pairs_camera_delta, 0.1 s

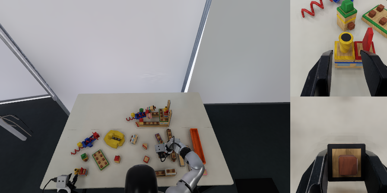R 104 399 965, -46 66 60, -17 -72 67, 31. L -423 466 837, 2 -29 96, 100 1 -2, 32. Camera 1015, 0 -67 -74

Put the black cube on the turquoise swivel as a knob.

R: position x=+0 y=-30 z=+2 rotation rx=+7.9 ry=+9.2 rz=-3.5 grip=-12 | L: position x=+0 y=+0 z=+0 rotation rx=-0.1 ry=+0.0 rz=+0.0 grip=+2
